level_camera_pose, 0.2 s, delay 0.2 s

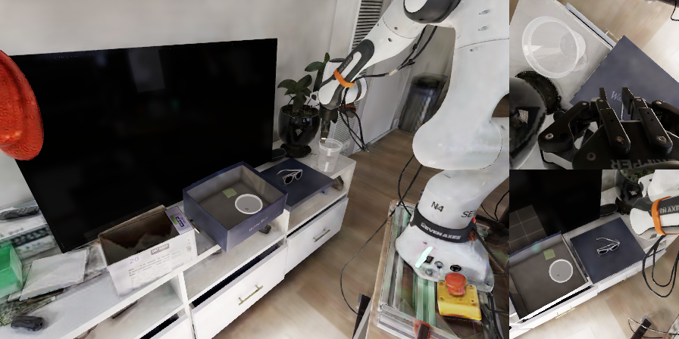R 320 512 1087, 3 99 15, -19 15 -97, 28. Camera 736, 1 53 85, 100 -3 0
R580628522503599515481515403028

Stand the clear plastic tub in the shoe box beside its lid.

R596633536502599512483512402029
